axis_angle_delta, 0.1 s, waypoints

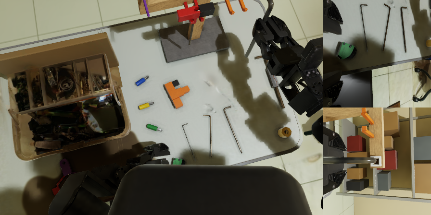R 475 -347 168, 98 4 -18, 3 -100 -3, 11. L 148 -5 12, -4 -64 -76, -100 6 0, 68. Camera 156 24 780, 23 -5 -97, -23 -97 0

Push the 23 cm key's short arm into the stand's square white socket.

right position: 0.8 -0.1 -0.1; rotation: -0.53 -0.59 -0.61 0.9; gripper: 0.0
left position: 0.0 0.0 0.0; rotation: 0.32 0.89 0.34 0.2; gripper: 6.8
